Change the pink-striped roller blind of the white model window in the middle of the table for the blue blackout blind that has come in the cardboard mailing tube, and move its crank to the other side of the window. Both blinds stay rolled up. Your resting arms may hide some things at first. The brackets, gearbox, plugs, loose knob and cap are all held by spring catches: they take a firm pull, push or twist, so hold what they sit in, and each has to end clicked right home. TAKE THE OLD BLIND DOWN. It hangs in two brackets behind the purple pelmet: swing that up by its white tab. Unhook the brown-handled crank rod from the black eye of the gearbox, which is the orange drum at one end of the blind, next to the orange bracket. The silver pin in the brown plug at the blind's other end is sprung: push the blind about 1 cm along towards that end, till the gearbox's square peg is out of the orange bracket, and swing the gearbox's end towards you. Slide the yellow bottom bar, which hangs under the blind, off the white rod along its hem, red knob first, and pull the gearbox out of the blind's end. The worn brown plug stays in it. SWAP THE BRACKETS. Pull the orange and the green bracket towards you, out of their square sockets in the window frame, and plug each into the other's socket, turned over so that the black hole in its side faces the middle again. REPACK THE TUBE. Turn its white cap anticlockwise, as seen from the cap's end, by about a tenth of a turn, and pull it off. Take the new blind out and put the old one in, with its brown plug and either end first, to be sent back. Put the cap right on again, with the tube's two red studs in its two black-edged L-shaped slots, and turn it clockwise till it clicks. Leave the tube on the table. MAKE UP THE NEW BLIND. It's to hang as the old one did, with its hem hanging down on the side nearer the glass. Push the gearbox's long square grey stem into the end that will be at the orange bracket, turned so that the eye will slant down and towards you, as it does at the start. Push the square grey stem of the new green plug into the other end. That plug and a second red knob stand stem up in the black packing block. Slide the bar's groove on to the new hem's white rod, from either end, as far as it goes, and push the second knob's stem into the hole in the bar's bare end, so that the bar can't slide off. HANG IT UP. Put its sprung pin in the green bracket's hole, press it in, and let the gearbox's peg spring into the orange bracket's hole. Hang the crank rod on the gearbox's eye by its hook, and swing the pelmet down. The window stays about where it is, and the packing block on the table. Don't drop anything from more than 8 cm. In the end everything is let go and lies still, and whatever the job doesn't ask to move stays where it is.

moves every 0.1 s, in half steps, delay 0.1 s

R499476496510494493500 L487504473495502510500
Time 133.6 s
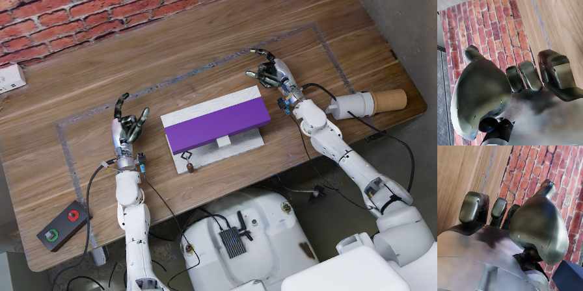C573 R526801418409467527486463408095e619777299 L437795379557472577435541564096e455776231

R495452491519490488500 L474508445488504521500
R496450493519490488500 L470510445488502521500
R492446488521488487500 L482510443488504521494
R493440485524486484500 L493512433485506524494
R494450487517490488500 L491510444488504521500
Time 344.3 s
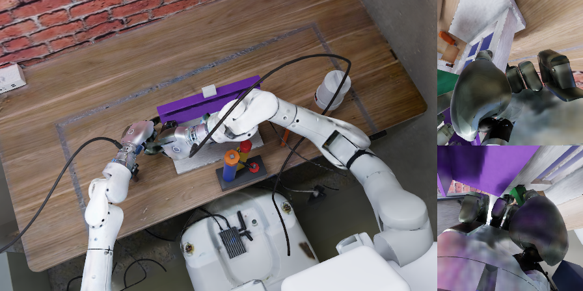C573 R467782347484593533591502540010e585754332 L460800356566571523467500594035e433755219

R508498537504506499494
R508498544504508499494
R509498549504508499494
R511498553506510498494e513484515
R512500557506510498494e515482514
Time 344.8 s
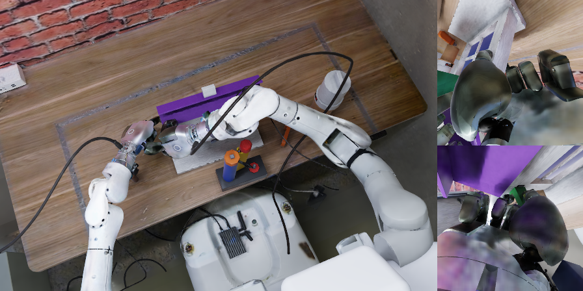C573 R467781347483593531591503542010e585753332 L460800356566571523467500594035e433755219

R513500561506512500494
R515498567508512499494
R514498565508514498494
R514500565508514498494
R514500563510514497494
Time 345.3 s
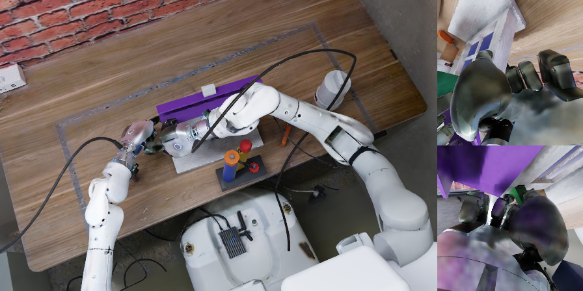C573 R467781347481594530590504544010e586751334 L460800356566571524467500594034e433755219

R514500563510514497494
R514500563510514497494
R514500563508514498494 L501498497
R514500563508514498494 L501498497
R516500562510516497494 L501498497
R516500562510516497494 L501498496
R516500562508514498494 L503498495
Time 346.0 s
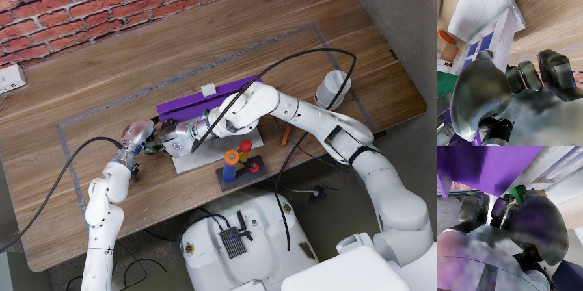C573 R467781347482594530590504544010e586751334 L460800356566571524466500594034e433755220

R516500562508514498494 L501498497
R516500562508514498494 L501498497
R513500548508514498494 L503498495
R510498539508514498494 L503498495
R510498530508514498494 L501498497
R510498530508512499494 L501498497
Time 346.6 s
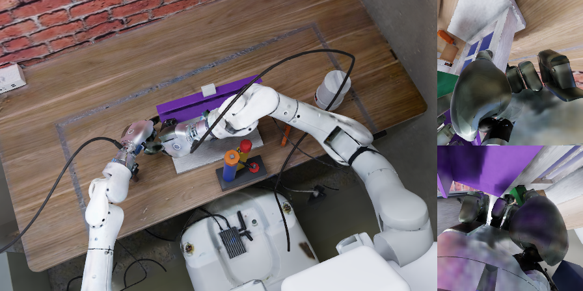C573 R467781347483594531591503542010e586751333 L460800356566571524466500594034e433755219

R508498525506510500494 L501498497
R507498521506508498494 L501498497
R507498517506506498494
R506496511504506499494
R504498505
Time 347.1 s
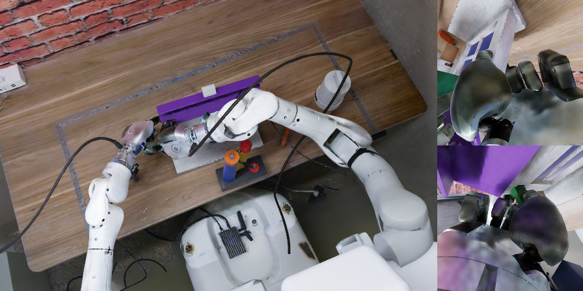C573 R467781347484593533592502539010e586753333 L460800356566571523467500594034e433755219

R503498503
R503498503
R503498503
R501498504
R501498504
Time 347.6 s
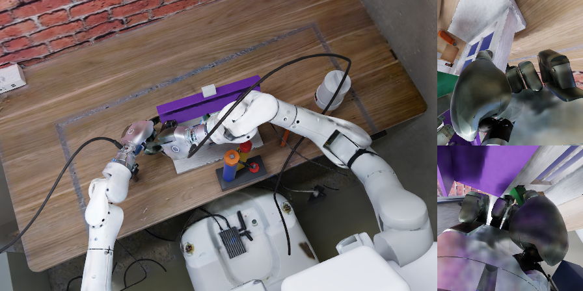C573 R467781347485593534593501537010e586753332 L460800356566571523467500594034e433755219

R501498504
R501498504
R501498504
R501498504
R501498504503500501528 L501498497500500500531
R501498504503500501528 L501498497500500500531
R501498504500500500517 L502498499500500500522
L496508499
L496508499
L497506499
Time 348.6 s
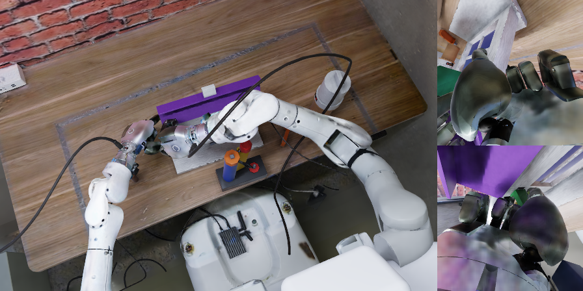C573 R468781348485592535593501537031e586753332 L460799356567571523467500594058e433754219

hold
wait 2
R505474488
R510446478
R526426481499506503500 L479478492
R543424489499512503500 L459456484
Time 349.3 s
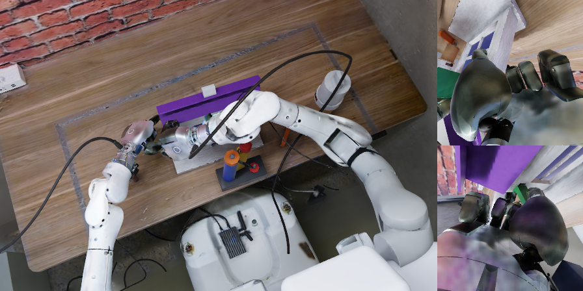C573 R470775345486593534593501537031e586752333 L460799355567571523467501594058e432754219

R561452506497514503500 L450446487508500504500
R566476515495512506500 L458452488510502505500
R572494521495514504500 L464460486510502505500
R571500519494514506500e582506495 L470458486515502508500
R571504519494514508500e589506489 L480456483520504510500
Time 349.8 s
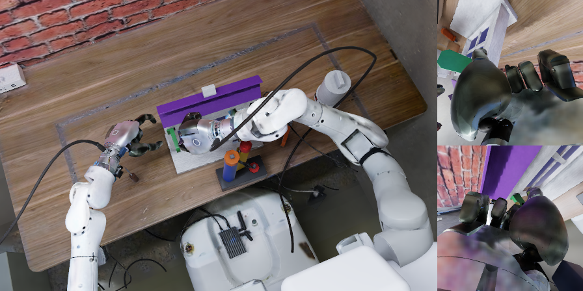C573 R487767347486594531597506525031e600753332 L449786352565571528469491595058e429747214

R574506521494516506500 L486456481523504512500
R571510517494516506500 L494456481523506512500
R569514520494516508500 L500456479523506512500
R569518520492516509500 L502454480523506512500
R572522521494516508500 L506454479522506510494e512508471
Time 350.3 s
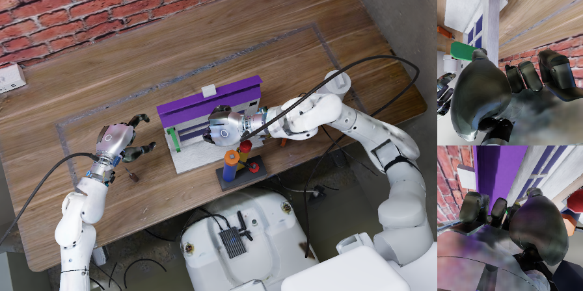C573 R503769351484595528598513513031e619756326 L448776348559571539474471592058e429743207

R571524519494518506500 L510452478524508509494e515516474
R569526518494518506500 L512448479525506507500
R567528519495518506500 L515446481523506507495
R569534518495518506500 L521446479523508505495
R566536517495518506500 L521446479525508505500
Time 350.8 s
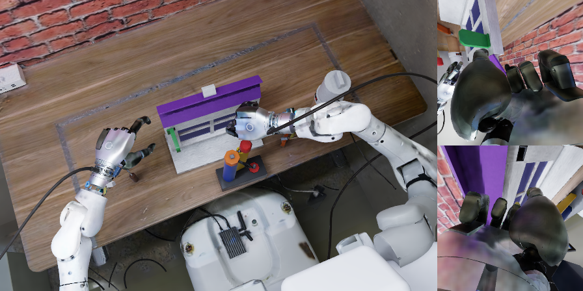C573 R519775356482595525598520497031e636760313 L451764343556567549484451586051e432745201

R566540517496518501500 L522448478527508504500
R563542513496518501500e546502439 L529446478526508502500
R561542512498516501500 L531446478524508503500
R560548510499516496500 L533448479525508500491
R556552510500516494500 L538448480525508500491
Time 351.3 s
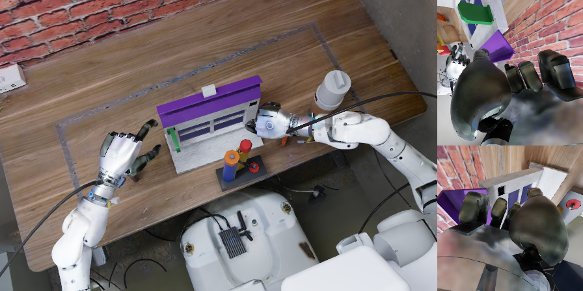C573 R535786360484595526596521482031e646761297 L458752337557557559492433574047e435749198

R550552505501514496500 L539450479525510500500
R545554502502514493500 L541450478525512498495
R545558502503512489500 L543452482525510498495
R540560500502510487500 L547454483525510498500
R535562499504510486500 L551456482525512498500
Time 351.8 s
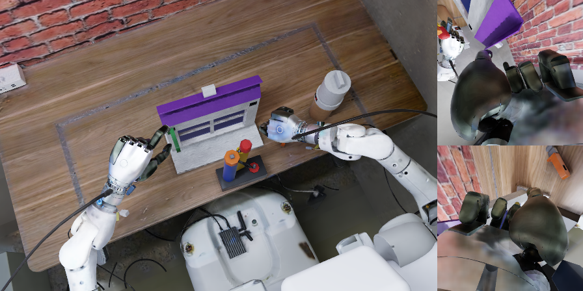C573 R547800363495595530595514471031e650764285 L468741333562544564498419558036e439754198

R530566497505510484500 L551458484525514498500
R527568493505508484500 L554460485524514497500
R525570492504506486500 L555464487524514497500
R523570493501506491500 L555468487523516499500
R518564492500506494500 L549470489519514500500
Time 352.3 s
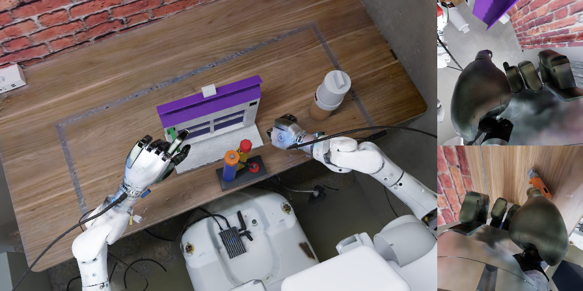C573 R555816364510593535593504464031e650766279 L481733329570531564503409540036e442761202

R515546493500506494500 L534476493515510500500
R504522492 L532480494513510500500
R501506496 L532484494513508500500
L528484495510508499500e511518522
L523486495508508499500
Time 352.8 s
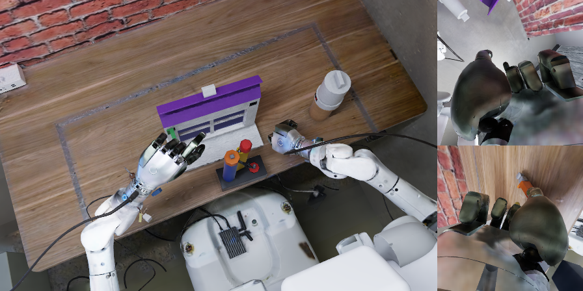C573 R557823363514593535592501462031e650767276 L490729327575524561507405529036e443765208

L518488496508506499500
L516488497508504499500
L514490498506504500500
L515490495506504500500
L515490495506504500500
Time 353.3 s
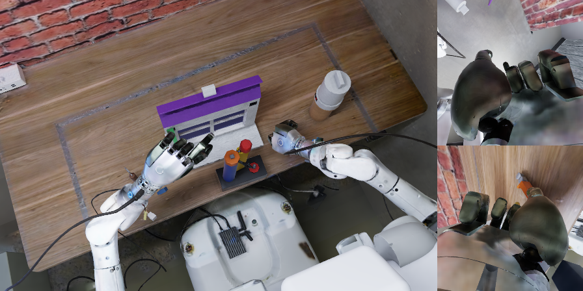C573 R558823363514593535592501461032e650767276 L494727326578521559508403524036e445767212

L511490496
L505492496
L503494497
L501496497
L501496497
L499496498
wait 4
R502514506
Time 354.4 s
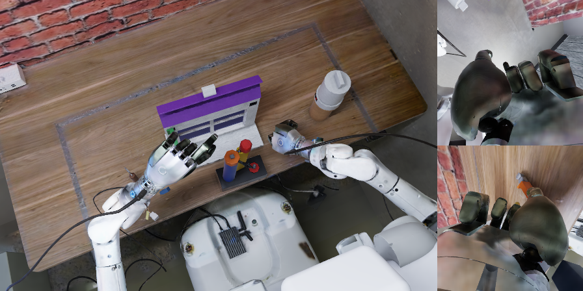C573 R558823363514593535592501461032e650767276 L496726326579520559508403522036e445768213

R504526511500498500500
R506534511
R505528509
R504524507
R501514504
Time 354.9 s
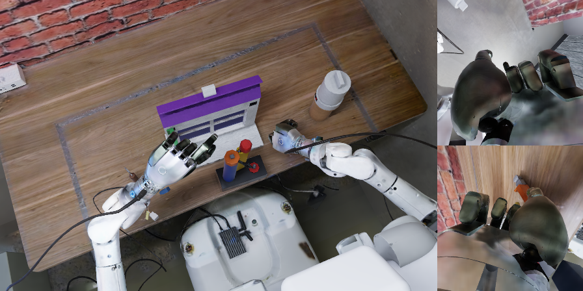C573 R559828366514592536593501462032e649767276 L496726326579520559508403522036e445768213

R501514502
R499514504
R501518504498498501500
R501516504
R504514505
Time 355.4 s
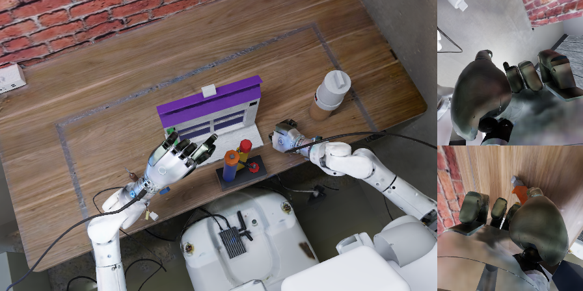C573 R559831367513593535593501463032e649767276 L496726326579520559508403522036e445768213

R501510502500498500467
R500506500500498500467
R499504498497500499494
R499504498497500499494
R499504498500500500494
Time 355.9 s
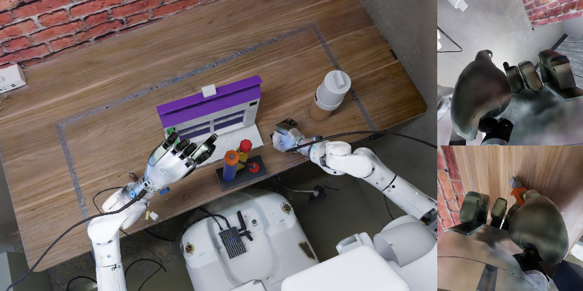C573 R559832368514593535593500463010e649767277 L496726326579520559508403522036e445768213

R499504498
R499504496
R499504496
R499504498
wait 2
R501502497
R501502497
R501472497
R501440497
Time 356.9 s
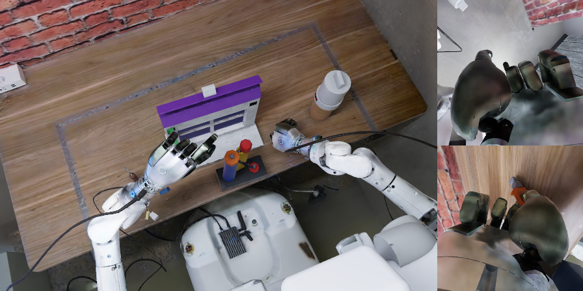C573 R559832367514593535593500463010e649767277 L496726326579520559508403522036e445768213

R495408506504498511494
R492394509505498523494
R493392504508498531494
R488390502509500535494
R484390497508500537494
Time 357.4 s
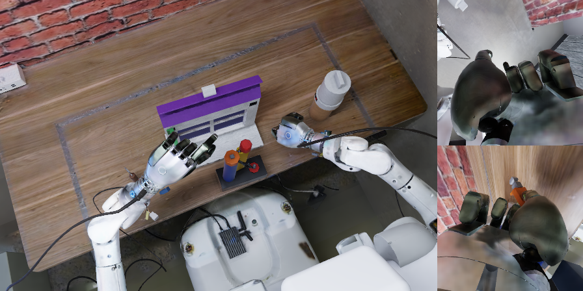C573 R557811365496593535592517465010e654763273 L496726326579520559508403522036e445768213

R479388494508500537494
R477388493508500537494
R472388490508498537494
R469388489507496536494e500500475
R467388488507496536494e498502482
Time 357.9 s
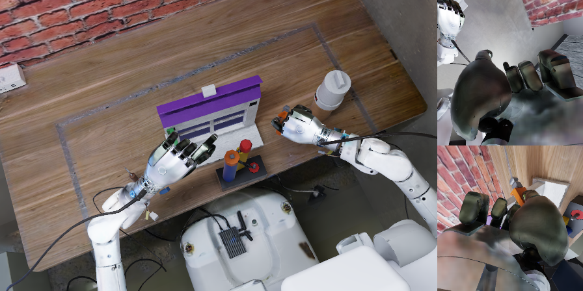C573 R549785362465585538582548468010e655763263 L496726326579520559508403522036e445768213

R462390485506494538494
R458394482504494539494
R457398482503492537494
R452398480503490537494
R449406478503490537494
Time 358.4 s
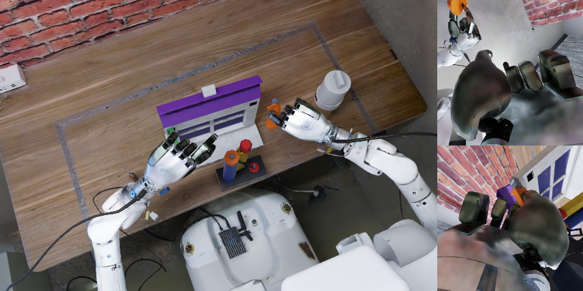C573 R539760357437568537563573474010e652766260 L496726326579520559508403522036e445768213

R446410475501490537494
R443420474500488538494
R443426472500488538494
R445440473499488536494
R445448473499486536494
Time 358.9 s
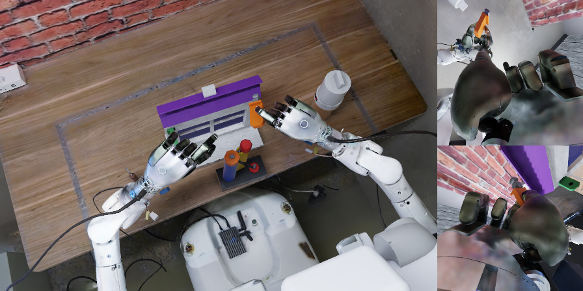C573 R525740350415543529538590479010e643773262 L496726326579520559508403522036e445768213

R444460476497488537494
R447468479496490535494
R466482486498492521494
R473488488500494519494
R473488488501494523494
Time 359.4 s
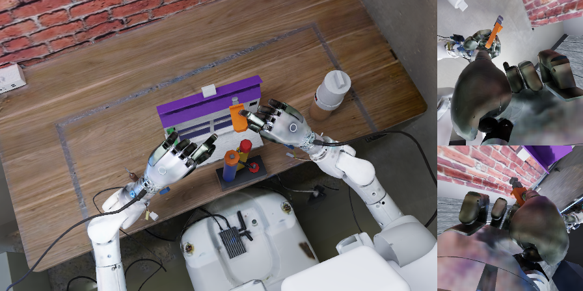C573 R514733345404519519515597479010e632780263 L496726326579520559508403522036e445768213

R471490488498494521494
R482492495498496513494
R486492496500498513494
R486492496502498512494
R486496494499498511494
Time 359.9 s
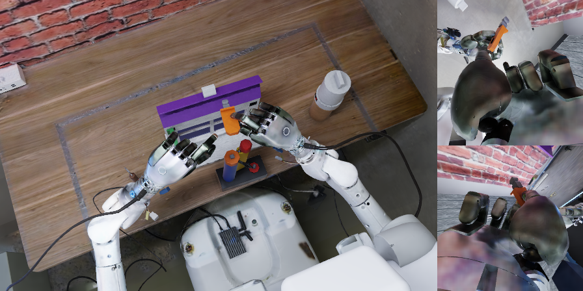C573 R508732342401505515502598479010e625783263 L496726326579520559508403522036e445768213

R488494495499498511494
R489494497502500512494
R489494497502500512494
R491496497501498508494
R496496501
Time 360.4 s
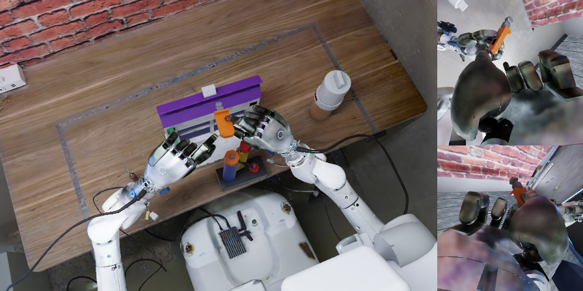C573 R505731341401496513493597478010e620784262 L496726326579520559508403522036e445768213

R501494502
R503494501
R503494501
R503494501
R503494501
R503494501
R503496501
R501496502
hold
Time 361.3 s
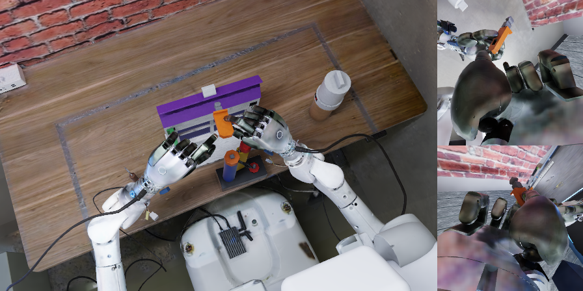C573 R504731341401495512492597479010e620785263 L496726326579520559508403522036e445768213

hold
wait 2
L511502509501502497500
L523504518
L526506521501502497500
L521506519503502497500
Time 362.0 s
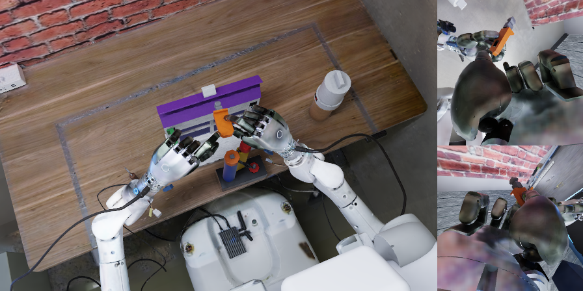C573 R504731341401495513492597479010e620785263 L498727328579518558508402521036e446769215

L518504515
L509502510
L509502508
L509504510
L512504511501500497500
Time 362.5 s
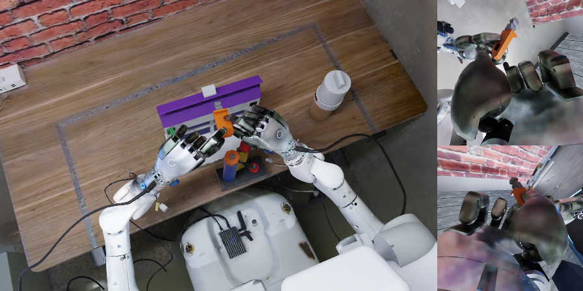C573 R504731341401495513492597479010e620785263 L502727331580516558506402519036e448771219

L512504511
L511504509
L506502505500500500465
L503502501500500500465
L499498503500500500493
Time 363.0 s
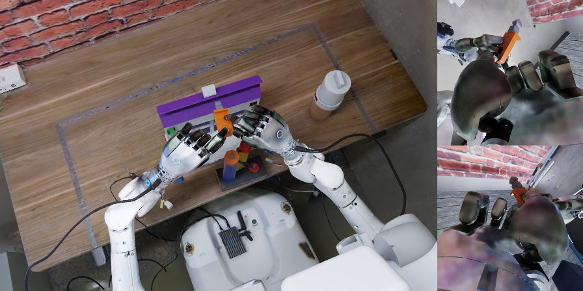C573 R504731341401495513492597479010e620785263 L504728332580515557506402519010e449772220

L499498503500500500493
L498498501500500500493
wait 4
R500502500500500500528
R500502500500500500528
R500502500500500500517
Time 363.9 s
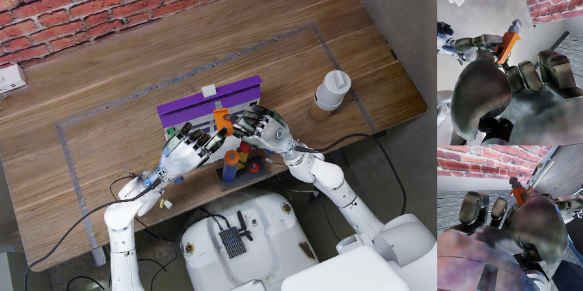C573 R504731341401495513492597479022e620785263 L503728332580515557505402519010e449772221

L502504499
L502504499
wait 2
R530502497
R560502491
R549500495
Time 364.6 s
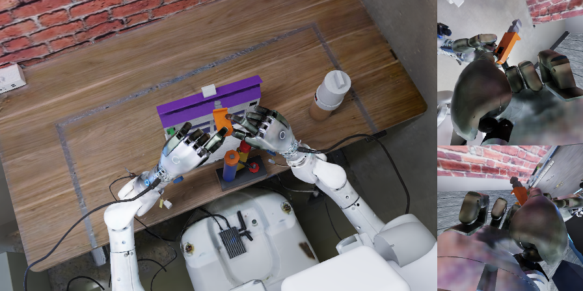C573 R508731340401495512492597479032e622784262 L503728332580515558505402518010e449772221

R549504501494504495500
R561508501489506493500
R558508503491506492500
R551520515488506487500 L508504506497502511493
R553530527480506483500 L515508514495502523493
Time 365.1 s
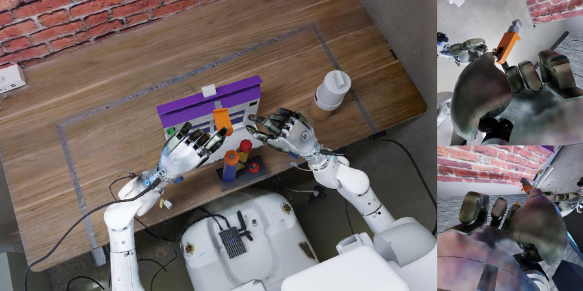C573 R521734341401500516496596472032e633779254 L504729333580517557507402519010e449772221

R546528527483506486500 L515504514497502524493
R541530531483506486508 L518502511497502524493
R540536540479504486508 L520504510495502525493
R538536540479504488500 L519504508497502524493
R535540543480504490506 L520504510497502524493
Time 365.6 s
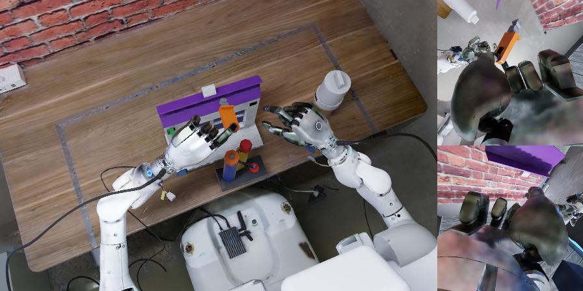C573 R532742349403516518506589455038e641773251 L508731336576536555527407523010e442766226

R532546547477504488506 L524506509497502524493
R532548548477504488500 L524506509497502524493
R527548546477502488507 L525506507498502526493
R526550548477500488506e523486533 L526508509500502527493
R523546547480500490500 L527506506500502525493
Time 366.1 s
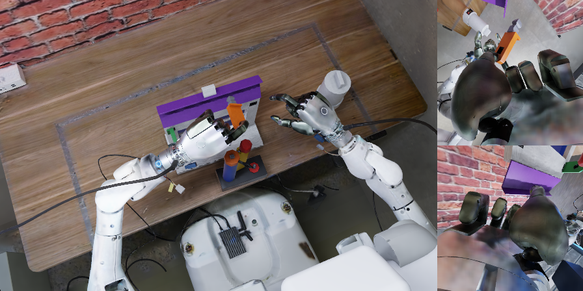C573 R539755360405529515513576437047e646771254 L513734338566553552548416526010e436760232

R519550546477502488507 L529510505498500526493
R515554546475500487506 L532514507498500528493
R512542538479500488500 L527512504499502523493
R508542539478500484506 L529516505498500526493
R502550539473500481506 L534526508498500532493
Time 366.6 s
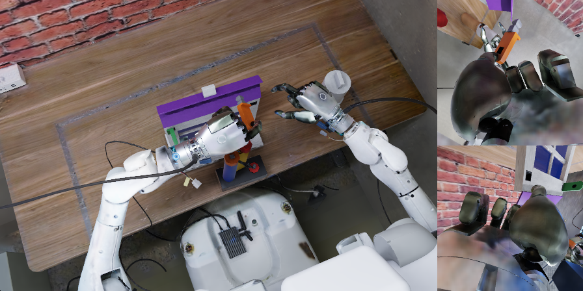C573 R543768370409542507521559422055e649768263 L520738340552568551565430528010e433754239

R500530527484500488500 L528514502498502521493
R496528520483500486500 L528516504498500521493
R493542525474500479500 L533532511497498530493
R487540525474502477500 L540544508494502535493
R482534523474502477500 L541550510494502535493
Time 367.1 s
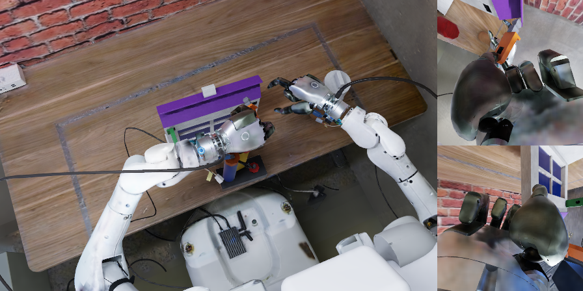C573 R543780377418557498528537412059e650767275 L526746342532582548581450531010e432748249

R477528514474500479500 L535556512494502533493
R477522514477500480500 L531560513491504532493
R482514508483500486500 L520544510494502521493
R481512506482500491500 L516546512493502519493
R481520506477500488500 L511560515493502523493
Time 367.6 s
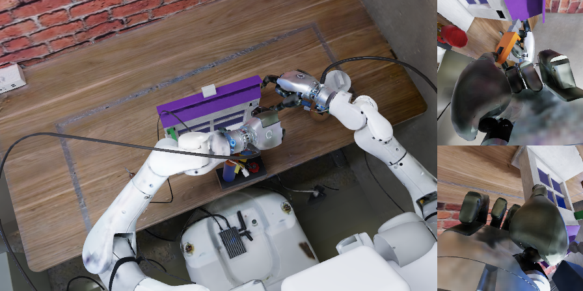C573 R539788381429568485531512406059e647765289 L532760346510590543591475533010e437745264

R482520510479498488500 L514562517493502523493
R480516504490498495500 L513562515492502521493
R480514498 L509562516492502521493
R483516493 L506556513493502519493
R486512496 L506542511496502514493
